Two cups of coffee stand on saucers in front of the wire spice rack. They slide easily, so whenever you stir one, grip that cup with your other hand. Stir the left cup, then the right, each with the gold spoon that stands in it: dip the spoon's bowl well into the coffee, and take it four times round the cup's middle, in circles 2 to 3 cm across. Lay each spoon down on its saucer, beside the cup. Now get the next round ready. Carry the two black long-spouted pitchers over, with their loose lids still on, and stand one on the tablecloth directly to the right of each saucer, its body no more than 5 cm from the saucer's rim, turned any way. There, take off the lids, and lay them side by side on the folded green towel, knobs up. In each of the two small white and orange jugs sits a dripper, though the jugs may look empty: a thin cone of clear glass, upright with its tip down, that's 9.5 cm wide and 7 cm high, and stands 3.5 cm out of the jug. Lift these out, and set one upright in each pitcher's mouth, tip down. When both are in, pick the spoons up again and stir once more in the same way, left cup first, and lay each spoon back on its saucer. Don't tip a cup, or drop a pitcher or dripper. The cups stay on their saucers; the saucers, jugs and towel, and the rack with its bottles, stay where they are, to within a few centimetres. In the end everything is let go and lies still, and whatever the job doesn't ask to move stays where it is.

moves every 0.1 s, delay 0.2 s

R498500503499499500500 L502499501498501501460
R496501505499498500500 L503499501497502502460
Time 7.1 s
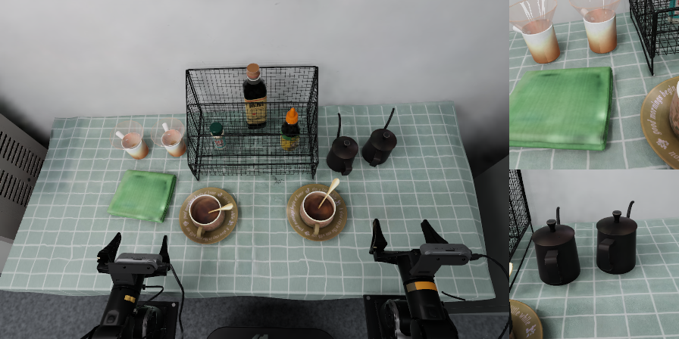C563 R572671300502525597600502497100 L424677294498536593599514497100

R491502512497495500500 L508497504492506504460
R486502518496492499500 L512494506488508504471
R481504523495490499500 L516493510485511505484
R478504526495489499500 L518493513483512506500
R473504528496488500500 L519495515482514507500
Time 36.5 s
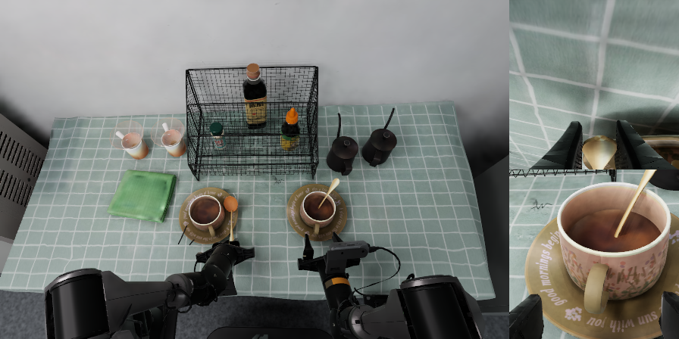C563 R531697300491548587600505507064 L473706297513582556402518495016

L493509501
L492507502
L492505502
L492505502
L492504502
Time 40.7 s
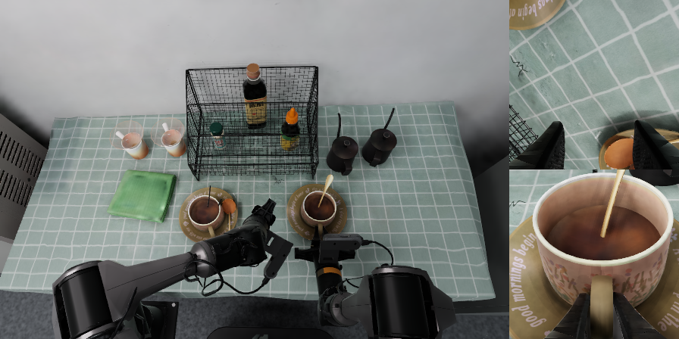C563 R532703305501550587600500499011 L493685306507590544452541423036

L527484511492480486500
R500500501 L528485511493480486500
L528485512493480486500
L529486513493479485500
L529488514493479485500
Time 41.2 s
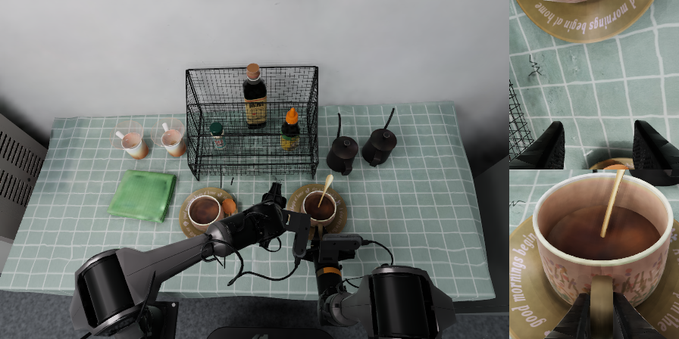C563 R532702306501550587600499499011 L503681311510593536487537408036

L530490514493479486500
L531492515493480486500
L532493515494480486500
L532494516494479486500
L532494516494479486500
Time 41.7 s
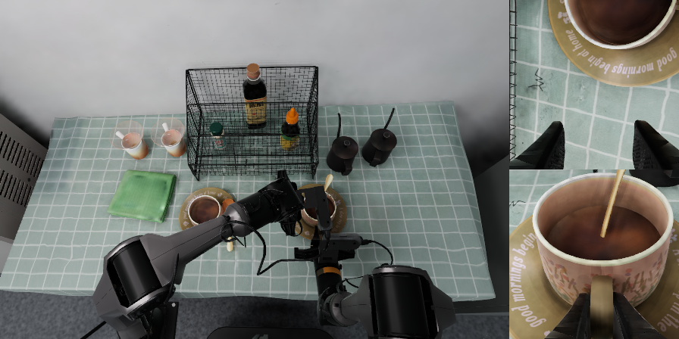C563 R532702306502550587600499499011 L512680316513594530517528405036

L532495517494479486500
L532496517494479486500
L532497516494479486500
L532497516494479486500
L531497516494480486500
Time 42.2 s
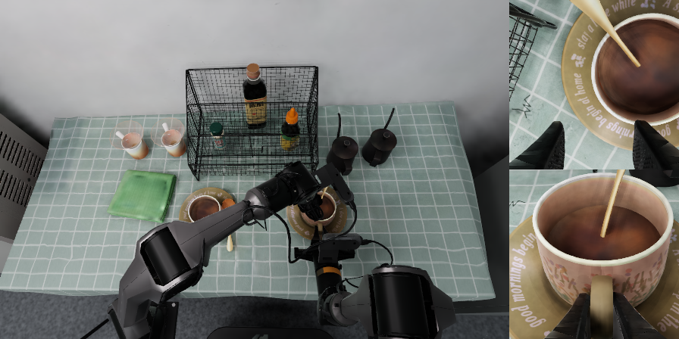C563 R532702306502550587600499499011 L524683322518595526549515414036

L529496515495482487500
L521494511497488490500
L518493510497490491500
L518492509498491491500
L517492509498491491500
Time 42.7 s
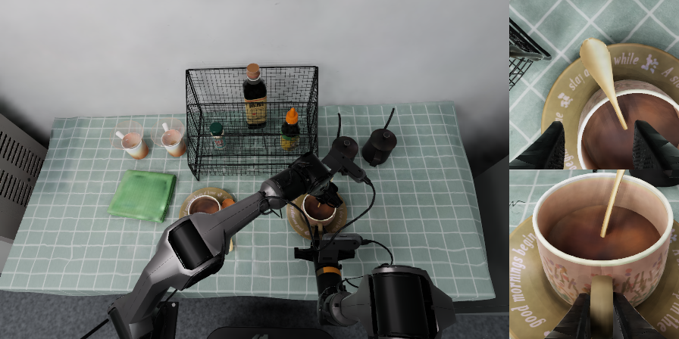C563 R532702306502550587600499499011 L532685327522595524569502428036

L516492508499492492500
L514492508499493492500
L514492508500493492500
L512491506500495493500
L512490507501496493500
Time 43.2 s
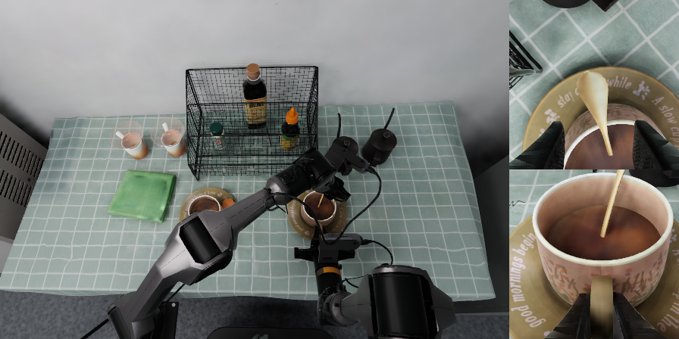C563 R532702306502550587600499499011 L536687329525594523578495437036

L513490507501496493500
L511489506501497494500
L510489505501498494500
L508489504502499495500
L507489504502499496500
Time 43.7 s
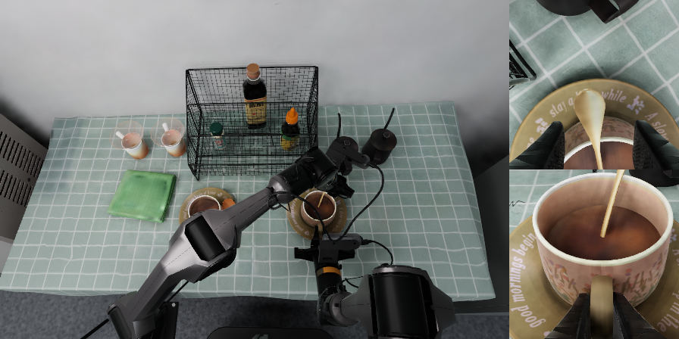C563 R532702306502550587600499499011 L538688330526594523581492441036

L507489504502500496500
L506489504502500496500
L505491503502501497500
L504493502502501497500
L503494502
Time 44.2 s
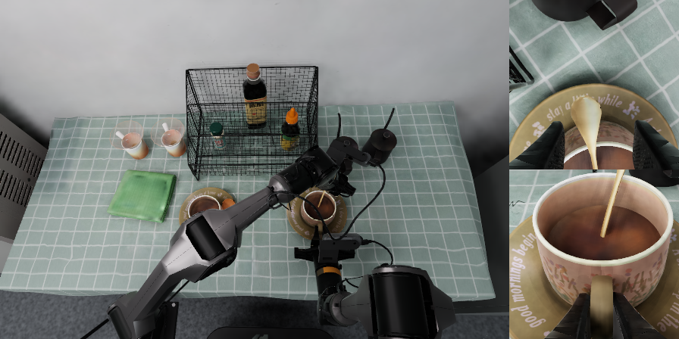C563 R532702306502550587600499499011 L539687331527593524581491442036

L502495502
L501497501
hold
hold
hold
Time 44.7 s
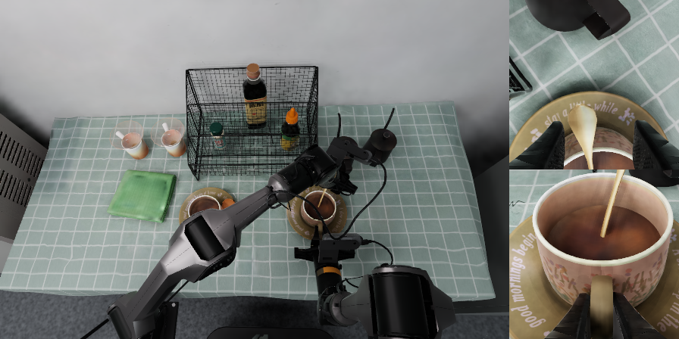C563 R532702306502550587600499499011 L540685331530592525581490442036

hold
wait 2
L500502501500498500500
L500504502499497501500
L501509505499493501500
L501514508499490501500
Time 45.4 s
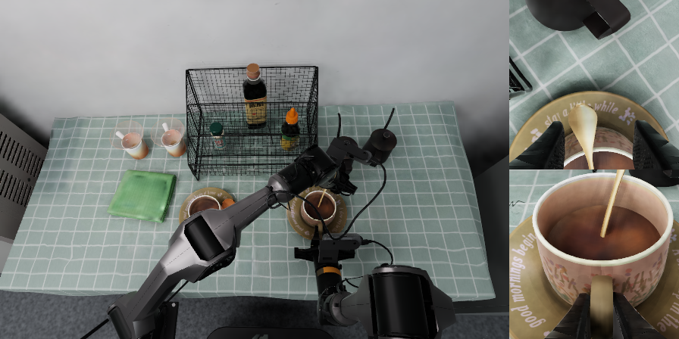C563 R532702306502550587600499499011 L540685331530592525581489442036

L499517508499490502500
L498517508499492503500
L498512506500496502500
L498508503
L498505502
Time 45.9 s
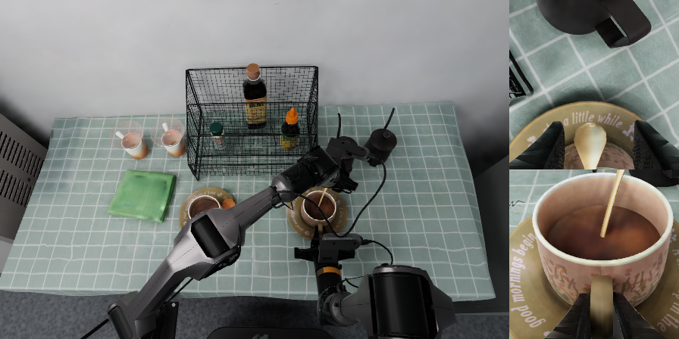C563 R532702306502550587600499499011 L541689334528592526586488451036

L498505502
L498505502
L498505502
L499504502
L499504501
L500503500500499501465
L500500500500499500465
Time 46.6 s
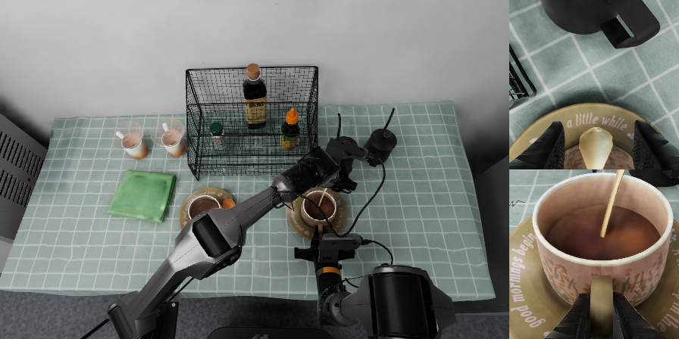C563 R532702306502550587600499499011 L540691334526593527587490451036

L501499500500500500480
L501499500500500500485
L501499499500501500485
L500499499500501500485
L502495498503503499490
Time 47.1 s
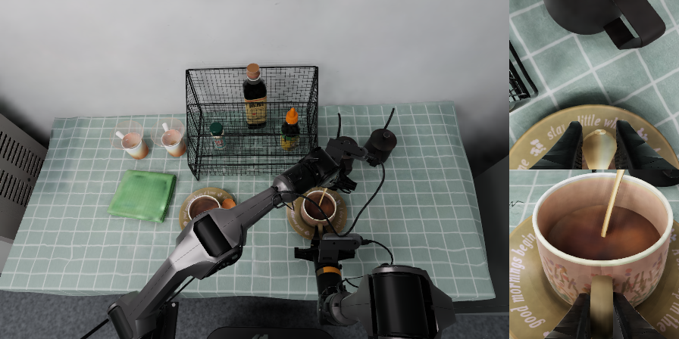C563 R532703306502550587600499498011 L540691335526593527587490452016

L504490497505505498490
L507482495509510495490
L510475492513514493490
L512471490515517490490
L513471488516519489490
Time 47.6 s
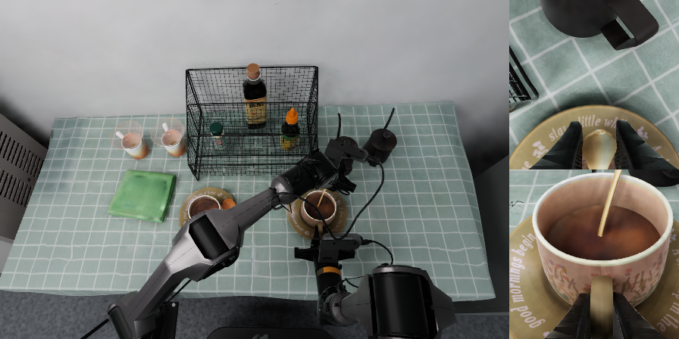C563 R532703306502550587600499498011 L540688334530590531583491445016

L512474487515520488490
L511477486514520488490
L509480485512519487490
L507482486511518487490
L504483488510516488490
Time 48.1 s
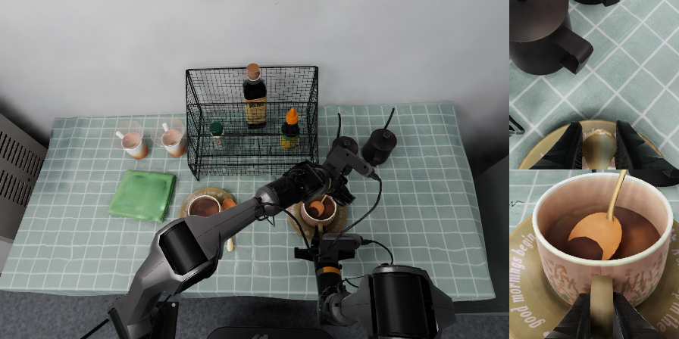C563 R532703306502550587600499498011 L544681329551578536563494423016

L501485492509514489490
L499486495507512490490
L498488497506511491490
L498490497505510492490
L497491497504510493490
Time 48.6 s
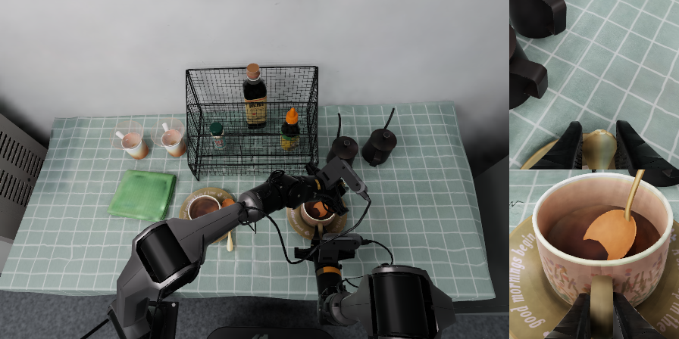C563 R532703306502550587600499498011 L544678324568567529543495410016

L497491496503512492490
L497492494502514492490
L497492490502517492490
L498492487501519492490
L498493487500518493490
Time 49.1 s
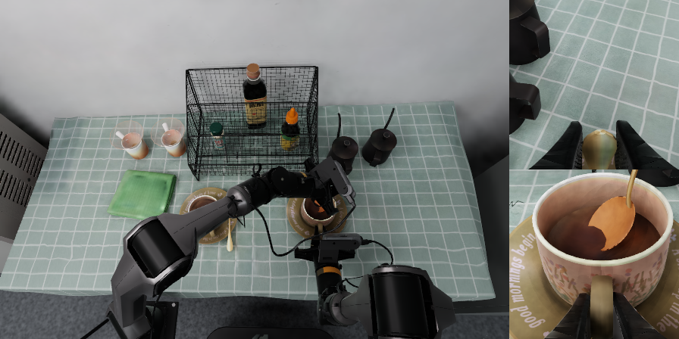C563 R532703306502550587600499498011 L543676323578559520526498403016

L499495489500516494490
L500497492499510496490
L501496495499506497490
L501495496498503497490
L501495497498501498490
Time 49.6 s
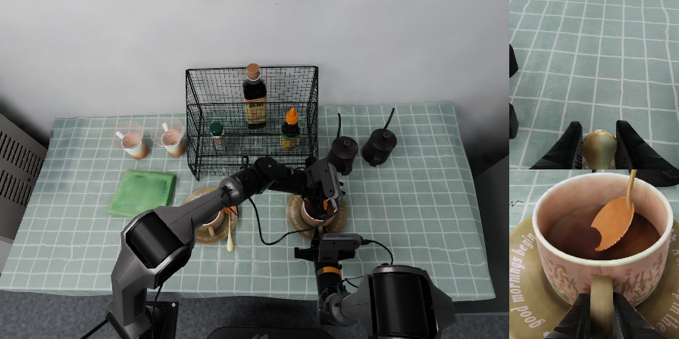C563 R532703306502550587600499498011 L542675320584554505507499400016

L501496498
L502496498
L501496498
L501497499
hold
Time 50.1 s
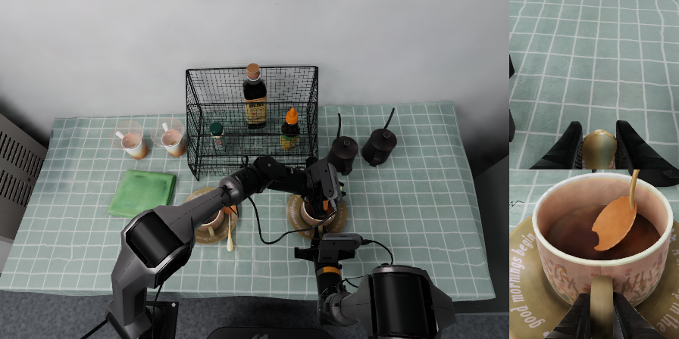C563 R532703306502550587600499498011 L542675320584554504507498400016

hold
hold
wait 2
L500502500500498500490
L500505500501496500490
L498511502502492501490
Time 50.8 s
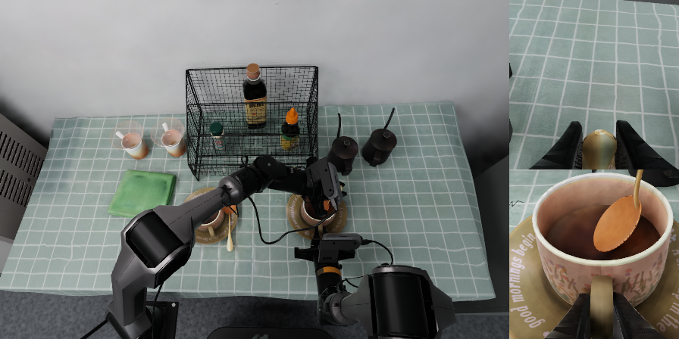C563 R532703306502550587600499498011 L543674320585553504507496400016

L494516505503488503490
L494514508504490503490
L493510511503492503490
L502505510503495502490
L509503508502497502490
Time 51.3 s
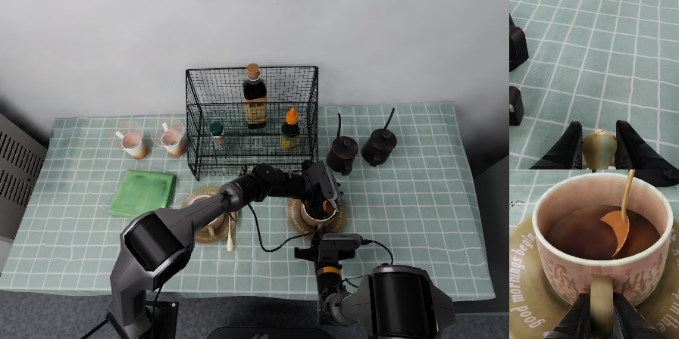C563 R532703306502550587600499498011 L541679323583554515520498402016

L515502500
L517503490
L509505481
L500505478
L488505483
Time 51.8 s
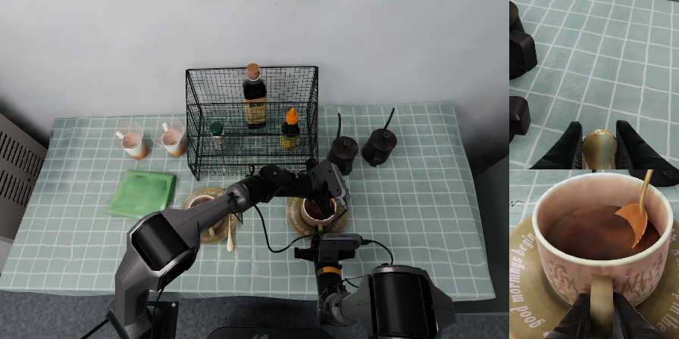C563 R532703306502550587600499498011 L546679322582554517522498402016

L480502489
L479500501
L480500510
L489500518
L498499519
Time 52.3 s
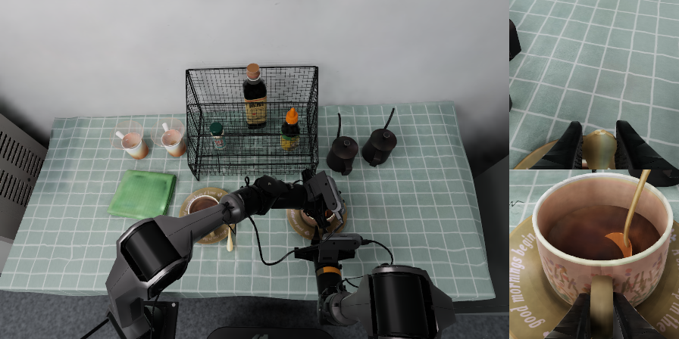C563 R532703306502550587600499498011 L540680319581555518522499403016

L510499513
L518502507
L519504496
L519504487
L509504480
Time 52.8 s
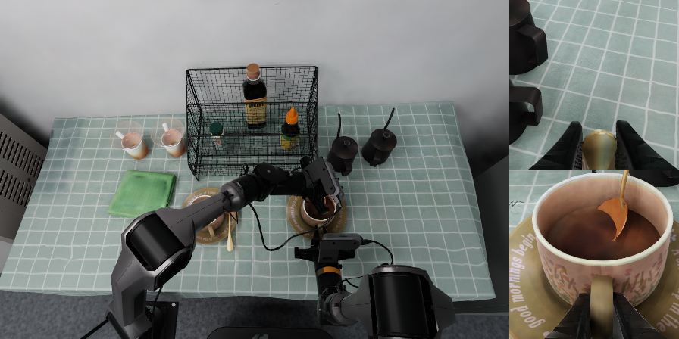C563 R532703306502550587600499498011 L544678324582554518523498403016

L500504478
L488505483
L480503489
L479501501
L480500510
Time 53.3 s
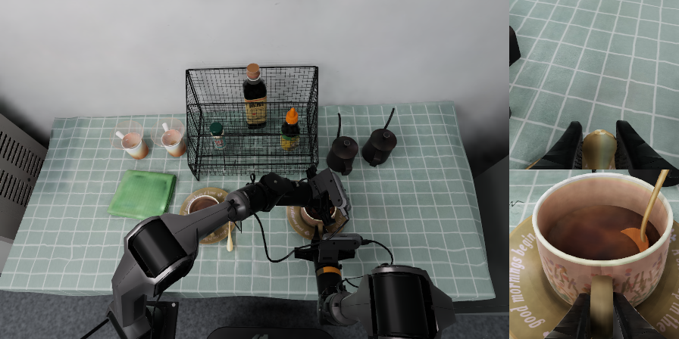C563 R532703306502550587600499498011 L543680317582555516521497402016

L489499517
L498499519
L510499513
L518502508
L519504496
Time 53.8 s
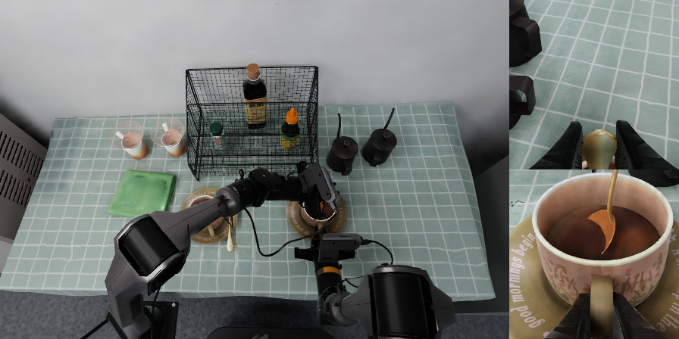C563 R532703306502550587600499498011 L540678324582554519523499403016

L518504487
L510504479
L501505478
L488505484
L480503490
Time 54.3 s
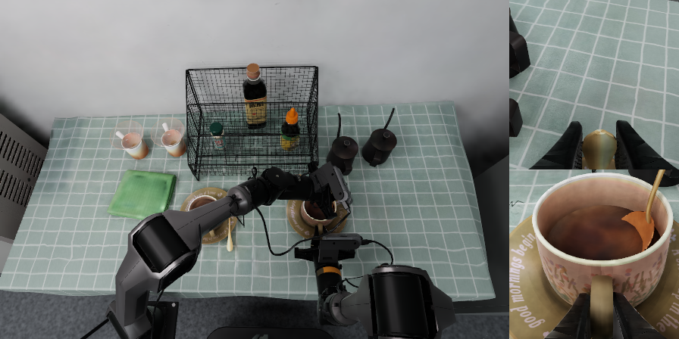C563 R532703306502550587600499498011 L546679320582555517522497402016

L478500501
L480500510
L489499517
L498499519
L510500513
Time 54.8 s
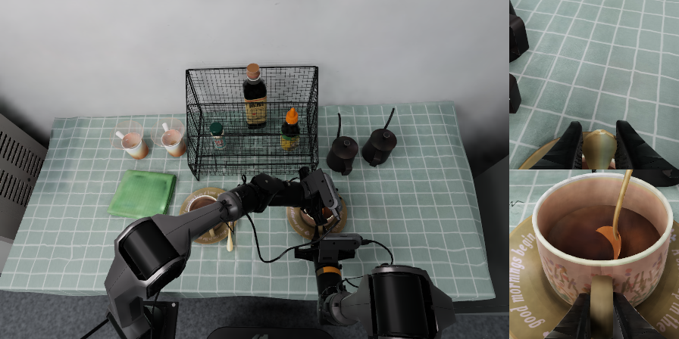C563 R532703306502550587600499498011 L539679320582555518523498403016

L518502507
L519504496
L518504487
L509505480
L501505478
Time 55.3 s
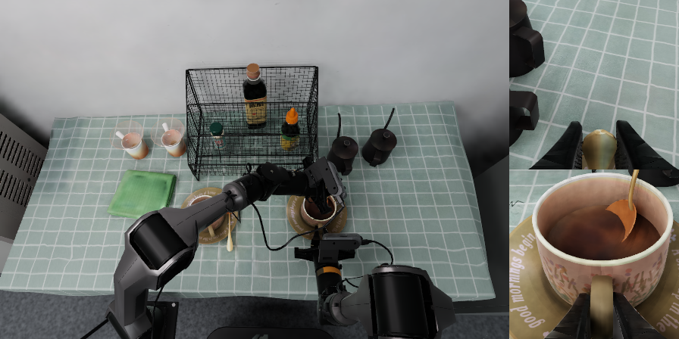C563 R532703306502550587600499498011 L544678323582554518522497403016

L488505483
L480502489
L479500501
L480500510
L489499517
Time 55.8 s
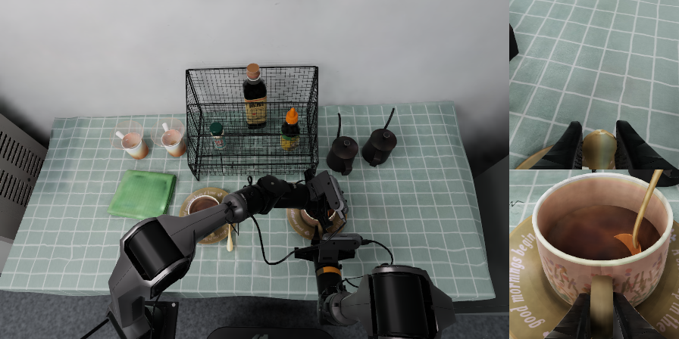C563 R532703306502550587600499498011 L542680317582555517521498402016

L498499519
L510499513
L518502508
L519504496
L518504487
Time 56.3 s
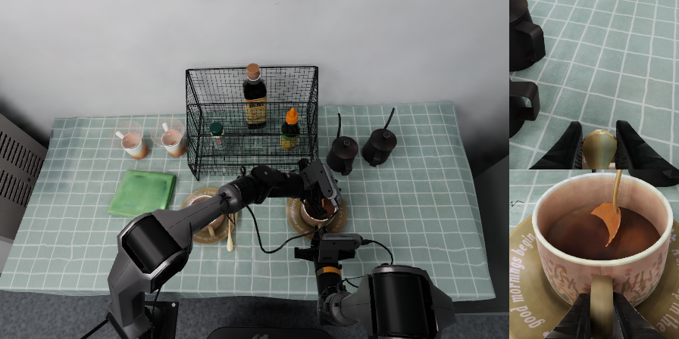C563 R532703306502550587600499498011 L542678325582554519523498403016

L509504483
L500504484
L491497492
L487487499
L490471502
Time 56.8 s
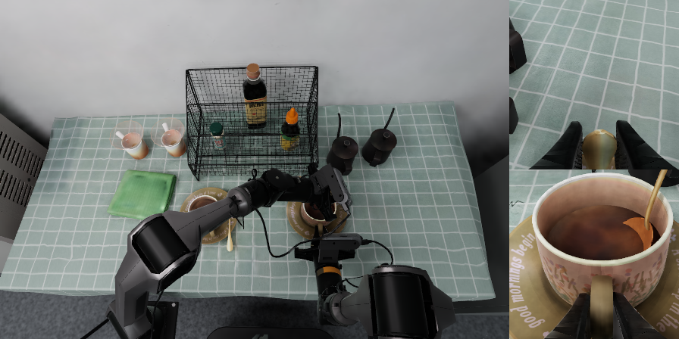C563 R532703306502550587600499498011 L544678320582555517522498402016

L492462503
L494464502
L496469501
L497483500
L497492500
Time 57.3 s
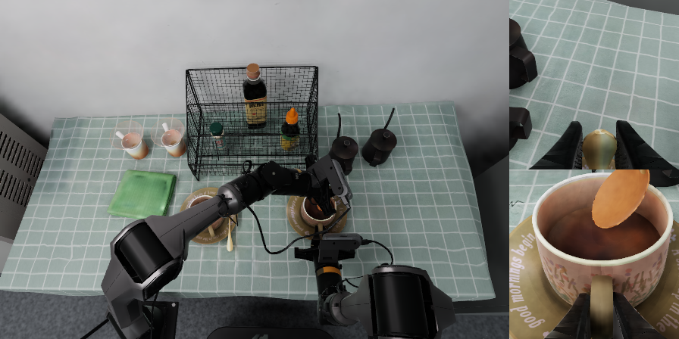C563 R532703306502550587600499498011 L543665321582555517522498402016

L498497500
L498497500
L498497501
L498497501
L499497500
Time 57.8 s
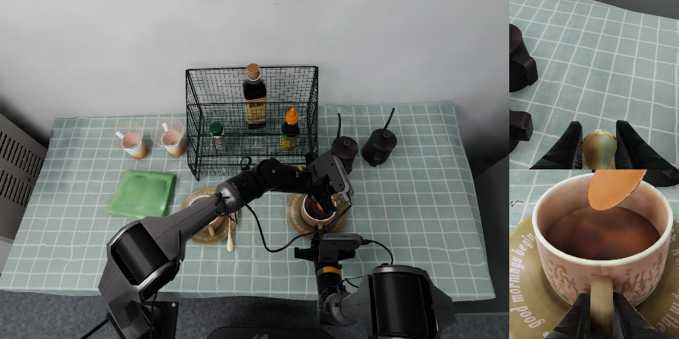C563 R532703306502550587600499498011 L542665321582555517522498402016

hold
hold
hold
hold
R500500500500500500526 L499500499502501501490
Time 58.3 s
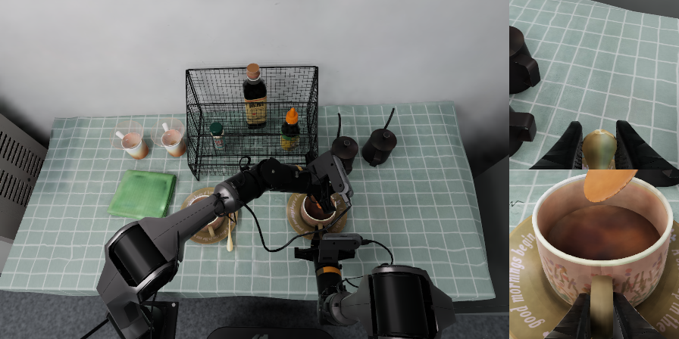C563 R532703306502550587600499498011 L542664321581555517521499402016

R500500500500500500526 L497500498503503502490
R500499499500499501519 L493501496505508505490
R500497497 L489502493508512508490
R499490493501496503500 L485504492511515511490
R499483489502494505500 L483505492513516513490
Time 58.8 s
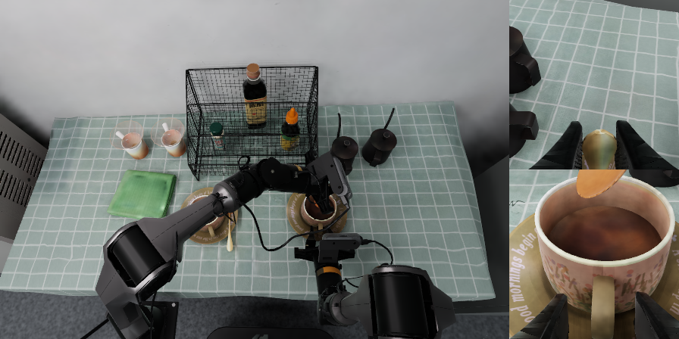C563 R531702306501550587600499499036 L540664320580558515515504401016

R504475494502494507500 L483509492513517514490
R509469502502495508500 L483511493513517515490
R516468515502497509500 L484514493512516515490
R520471524502499509500 L484515493512516514490
R515481519501499506500 L489512495508512510490
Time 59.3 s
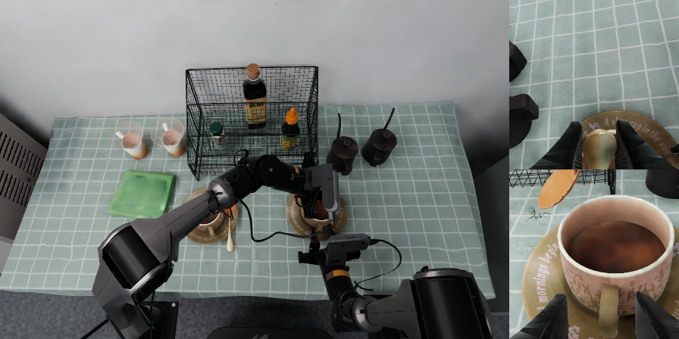C563 R533693305489548587599509507036 L533667316570571508489521403016

R514488519500498506500 L489512495509512510490
R517492521499499506500 L488514494510513512490
R520495522497500506500 L487519492511516514490
R518498521496500505500 L487520490511517516490
R518500520495500505500 L488521490511518516490
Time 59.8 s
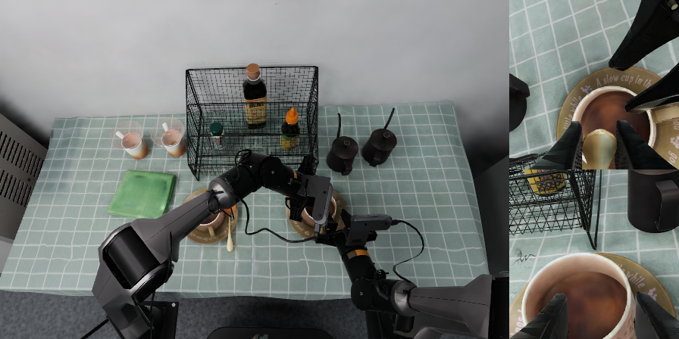C563 R542688315486548586598518506036 L527673315557582506466530411016

R518501519494500505500 L488523490511518516490
R518500521493501505500 L489526490511518516490
R517499524492502505500 L489527489511518517490
R520497528489503504500 L489528488510518517490
R524497529486504503500 L489529487510518518490
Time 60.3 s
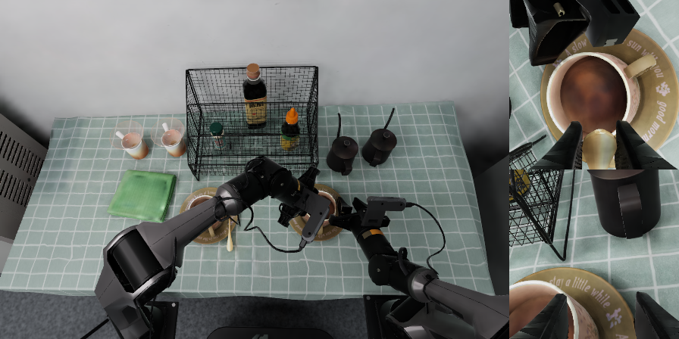C563 R551690323486556581597523501036 L523678312543590508442534426016

R527498529483506502500 L488530487509518518490
R530498528482508501500 L488530486509518518490
R530498526482509500500 L488530486509518518490
R528497525483510499500 L489529486509518518490
R525497523485510497500 L489529487510518518490
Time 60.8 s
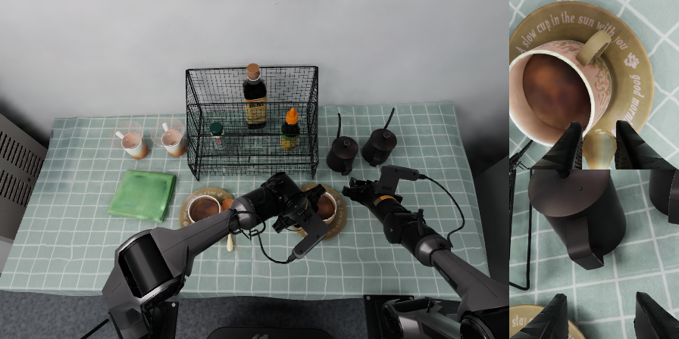C563 R562689336492575566596523485036 L520686307524596515418528449016

R525497522486511496500 L489529487510518518490
R524499521488511495500 L489528487510518518490
R521500519488511494500 L489528487510518519490
R517501517490511494500 L489527488510518519490
R514502516491510494500 L489527488510518519490
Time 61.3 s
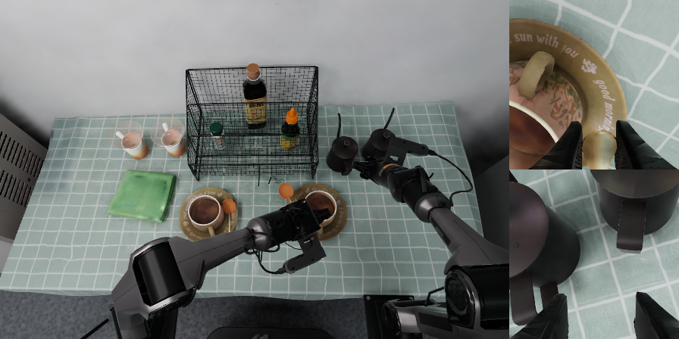C563 R571690345506586550595511470036 L517694302508597525405515474016

R509502514494509495500 L490527488509518518490
R506502512495507495500 L490527489509517518490
R503500507498505497500 L491520492506512514490
R502498505499504498500 L492519495504509513490
R501497504500503499500 L493519497503507512490
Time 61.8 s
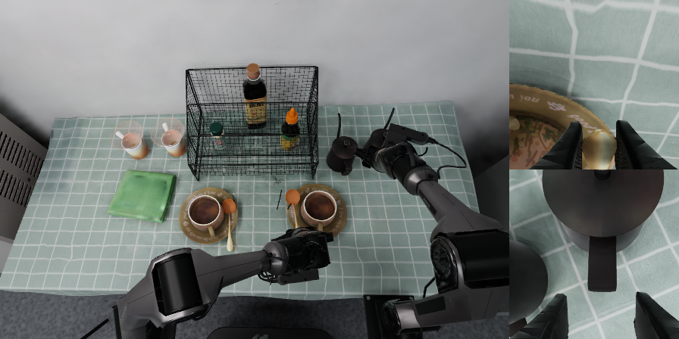C563 R574692350516590541592501461036 L516701299497594535400499494016

R501497504 L494518497502506511490
R500497503 L496515497502504510490
R500497503 L497513498501503508490
R500496503 L497513498501502508490
R500496503 L497511499500502506490
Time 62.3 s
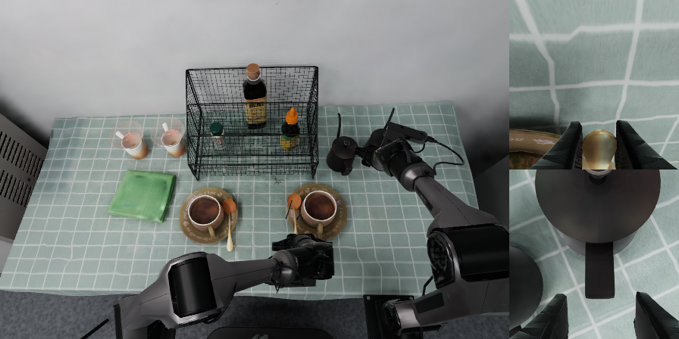C563 R575693350518590540591500460036 L515706298490592538401489499016

R500497502 L498510499500502505490
R500498501 L498510499500502505490
L498510499500502505490
L497509498500502504490
L497507498500502504490
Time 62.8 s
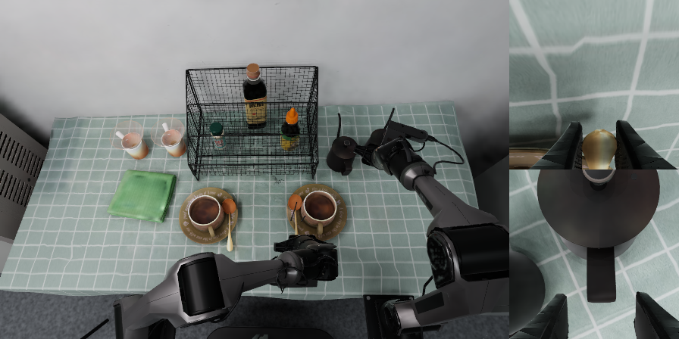C563 R575692351518590541591500459036 L516708298487592538401486499016

L497506498500502503490
L497505499500502503490
L497505499500502503490
L497505498500502503490
L497505498500502503490
L497504499
L498502499
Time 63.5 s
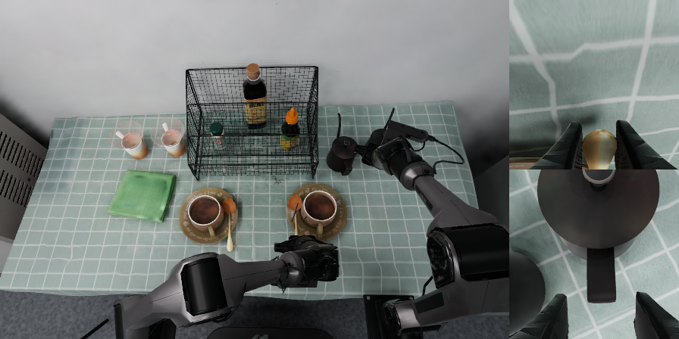C563 R575692351518589541591500459036 L515709298486591538401485500016

hold
hold
hold
R500502501 L499501500500500501515
R500504502 L499501500500499500515
R502510505 L500499499500499500511
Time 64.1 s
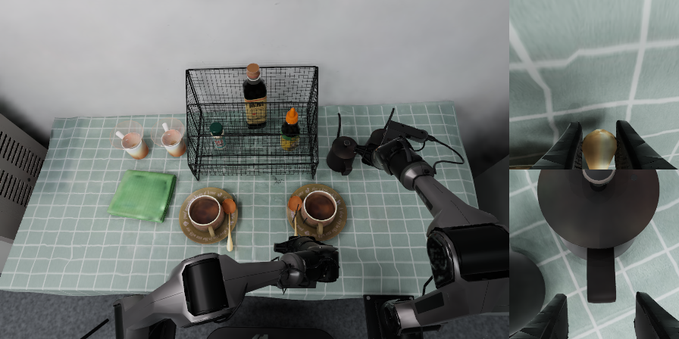C563 R575692351518589541591500459036 L515709298485591538401483501019

R503516508 L500496500
R503519510500499500500 L500487499
R503519511 L500478498
R503515509 L498470499500496497500
R503510507 L495466500499493494500
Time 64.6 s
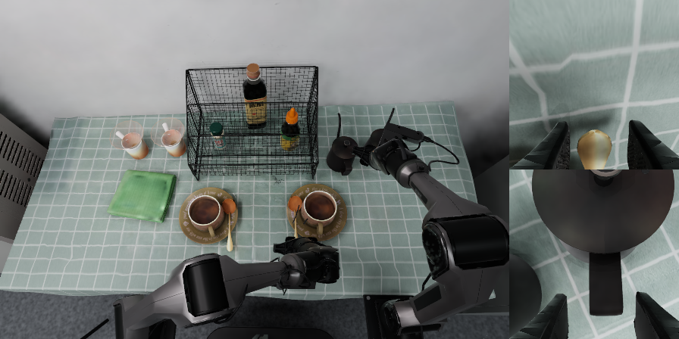C563 R575698353518590539591499459036 L514708297483591538402481502030

R503505505 L488470502498487490500
R503502504 L481475504497482488500
R502501503 L474481507497477486500
R502501502 L475483509497476484500
R502501502 L476484508498476483500
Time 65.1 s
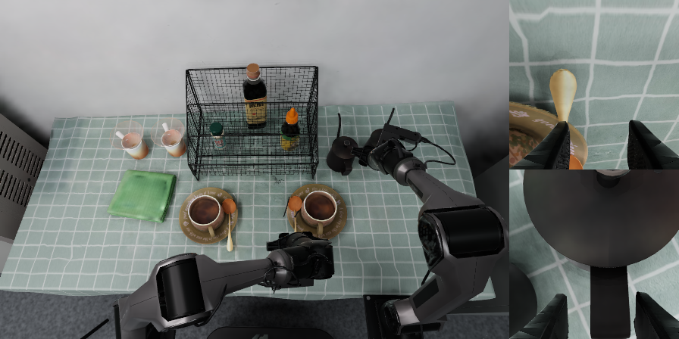C563 R575700354518590540591499460036 L508697298486592536401490488030

R502501502 L477484508498477483500
L477484507498477483500
L476484508498477482500
R500501500500500500464 L476484507498476482500
R500501500500500500464 L477485507498476482500
